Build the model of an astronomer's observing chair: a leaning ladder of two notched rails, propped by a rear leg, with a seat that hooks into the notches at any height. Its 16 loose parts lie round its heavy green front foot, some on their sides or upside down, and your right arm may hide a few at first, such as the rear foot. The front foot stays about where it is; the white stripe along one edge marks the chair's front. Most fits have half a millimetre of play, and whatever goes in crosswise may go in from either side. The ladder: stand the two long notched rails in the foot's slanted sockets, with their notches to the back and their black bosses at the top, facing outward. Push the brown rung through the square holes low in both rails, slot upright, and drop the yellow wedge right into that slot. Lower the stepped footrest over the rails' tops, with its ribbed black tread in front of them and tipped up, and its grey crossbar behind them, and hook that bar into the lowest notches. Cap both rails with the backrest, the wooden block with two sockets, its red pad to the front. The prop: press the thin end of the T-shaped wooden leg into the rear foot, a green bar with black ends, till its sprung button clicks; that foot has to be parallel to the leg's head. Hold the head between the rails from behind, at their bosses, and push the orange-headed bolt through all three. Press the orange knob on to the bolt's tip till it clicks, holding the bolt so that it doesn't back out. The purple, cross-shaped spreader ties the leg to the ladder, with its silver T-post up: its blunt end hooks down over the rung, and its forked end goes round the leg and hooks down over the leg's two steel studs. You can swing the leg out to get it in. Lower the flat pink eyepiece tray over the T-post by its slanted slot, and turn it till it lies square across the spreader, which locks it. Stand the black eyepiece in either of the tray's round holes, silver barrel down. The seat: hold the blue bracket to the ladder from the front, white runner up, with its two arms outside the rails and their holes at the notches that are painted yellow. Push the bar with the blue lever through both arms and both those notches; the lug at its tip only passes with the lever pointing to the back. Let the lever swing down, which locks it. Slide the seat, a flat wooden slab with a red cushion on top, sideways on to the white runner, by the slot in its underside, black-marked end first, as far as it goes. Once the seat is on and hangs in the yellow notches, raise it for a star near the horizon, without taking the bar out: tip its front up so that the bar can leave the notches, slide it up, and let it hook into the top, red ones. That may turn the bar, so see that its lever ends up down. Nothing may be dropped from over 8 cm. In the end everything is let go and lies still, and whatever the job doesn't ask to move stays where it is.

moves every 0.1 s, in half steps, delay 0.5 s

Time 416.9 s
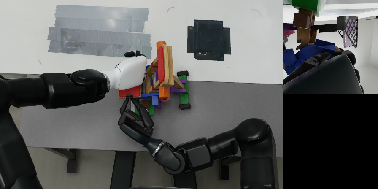C574 R488756318484509598401494484003e573735285 L489750338499593536600499506065e418676296

hold
hold
R500500502 L502500496
L502500492
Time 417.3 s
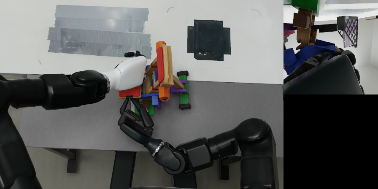C574 R488755318484509598401493484003e573735285 L489750338499593537600499507065e417676296

L502500494
L502500496
L502502496
L502502496
L502500496
L502500496
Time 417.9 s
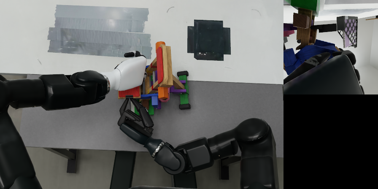C574 R488755318483509598402493484003e573735285 L488750338498593537600499507065e417676296

L502500496
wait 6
L502502498500500500518
L502500502500500500518
R500500500 L502500502500500500513
R500500494 L496502508500498502505
R499500488 L495500510
R499498484 L495500512e492512498
R497500486 L493500512e492512498
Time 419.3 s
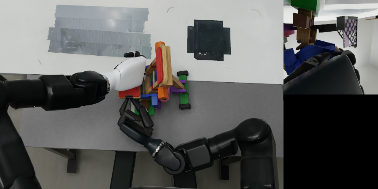C574 R488756318483509598402493484003e573735285 L489749337499593537600499506066e417677296

R495502488 L493500514
R495502488 L495500512
R495502488 L494500508
R495502488 L496500504
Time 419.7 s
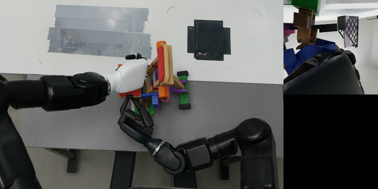C574 R489755318484509598401494485003e573735285 L489750336499593536600499505069e417677296

R495502488 L496500502
R497500490 L496500502
R498500494
hold
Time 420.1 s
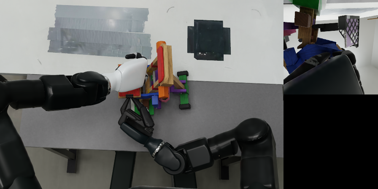C574 R489755318485509598401494486003e573735285 L489750336499593536600499506069e416678296

hold
hold
R506496466498500502500 L501468486500500498500
R512492433496500506500 L503436472500500494500
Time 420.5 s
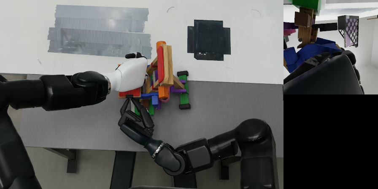C574 R489755317484509598401493485003e573736285 L489750337499593536600499506069e416678295

R526496431476502533500 L490432464504498464500
R543500448457504554500e562566421 L474448467507494438500
R566504468451508563500e585566403 L442494463500488428500e365616417
R585510479449510563500 L428524462498486426500e379644404
R592514489449510561500 L424544466494484424500
R594510497451510561500e587560333 L424556468494486426500
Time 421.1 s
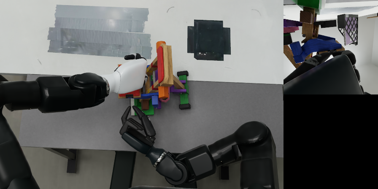C574 R490753309484511598402487485003e575739282 L490743333504593537600493506069e412677293

R600510501449512563500e570566300 L437560475494486426500e464672392
R612520498445516563500 L445564479494486424500
R608518498449514561500 L463564486494486428500
R606506504453514563500e538498384 L480564493493488438500e549646433
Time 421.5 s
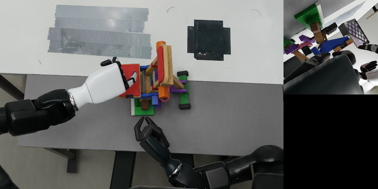C574 R501752303476533591418443499003e587749265 L483736328548576544583444506070e392694279

R609504508455514562500e541484408 L512544505496492456500e560618459
R609506508455512558500 L531530518498494470500
R611504510457512556500 L527514513499498484500
R613500514459512556500e537468440 L512502505500500492500e523532485
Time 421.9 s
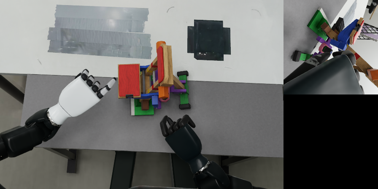C574 R518753303459550576451418528003e600757236 L473742324577542548544411508070e386722263

R605504512461510550500e521480441 L502496502e511526477
R597502511464512548500 L496500502
R580502506472510538500
R570502504478508529500
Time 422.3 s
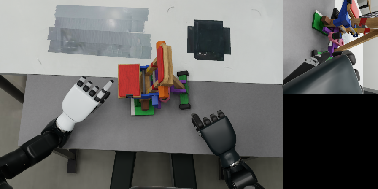C574 R537754304439550561495420560003e608754220 L475750325583522551519402511070e395742256

R540502502487504515500 Le509518481
R520502503e498500492 Le509518481
R506498502e494506494
hold
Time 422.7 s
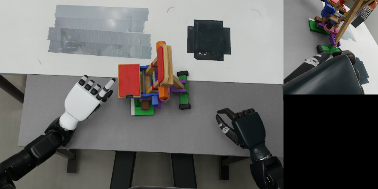C574 R554754306424539551525444579003e614749211 L475750326584520551516402511070e398746254

hold
hold
hold
hold
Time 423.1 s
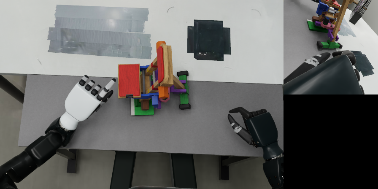C574 R561755306422537550531453583003e616746209 L476749326584519551516402511070e399747252

hold
hold
L510500505500498504460
L519500511500498504460
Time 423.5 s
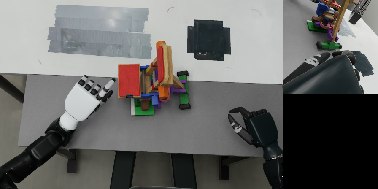C574 R562754307422536550531453583003e616747209 L475749326584519551516402511070e399748252

L521494511502500502482
L514492507e521522489
L512498507e525528483
L507502510
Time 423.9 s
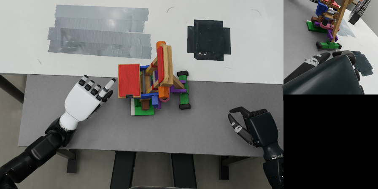C574 R562754307422536550532453583003e616747209 L476750326583520551517402512061e400748252

L510506507
L510502505
L508502506
L508502508e518516493
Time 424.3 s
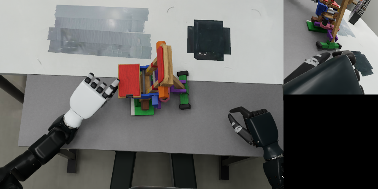C574 R562754307422536550532453583003e616747209 L479749328583522551519402510034e402750252

L506498506e516514491
L500496504
hold
hold
